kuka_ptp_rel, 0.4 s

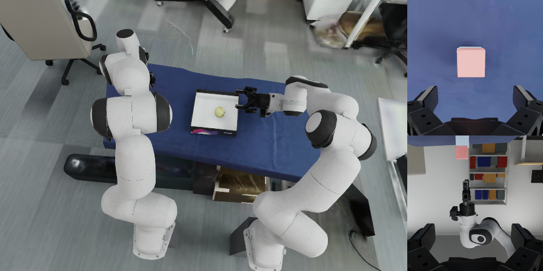R joints -34 41 30 -108 71 99 -7, 591 -75 221, 0 100 1, -100 0 0, 85. L joints -7 24 24 -103 -12 126 -23, 628 411 206, 2 0 -100, 1 -100 0, 85. Camera -157 33 1197, 47 3 -88, 10 -99 2

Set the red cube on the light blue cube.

R: GRIP(84.6)
L: PTP_REL {A1 0.00, A2 0.08, A3 0.11, A4 0.10, A5 -0.22, A6 -0.05, A7 0.12}
